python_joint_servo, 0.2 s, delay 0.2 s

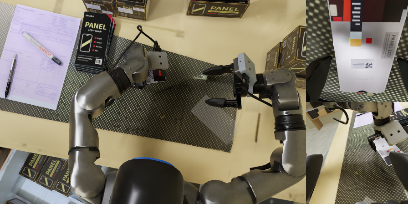R joints -73 -74 54 19 75 23 88, 273 -103 186, -15 97 -21, 92 6 -38, 82. L joints -89 31 -80 30 -16 62 -67, 327 86 15, -1 0 -100, -96 -27 1, 81. Camera 99 9 922, 16 2 -99, 14 -99 0
right.servo_j([-1.276, -1.297, 0.949, 0.336, 1.307, 0.403, 1.527])
right.gripper.move(0.082)
left.servo_j([-1.553, 0.534, -1.394, 0.525, -0.279, 1.088, -1.178])
left.gripper.move(0.081)

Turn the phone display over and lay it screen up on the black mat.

left.servo_j([-1.547, 0.533, -1.393, 0.529, -0.279, 1.083, -1.172])
left.gripper.move(0.068)
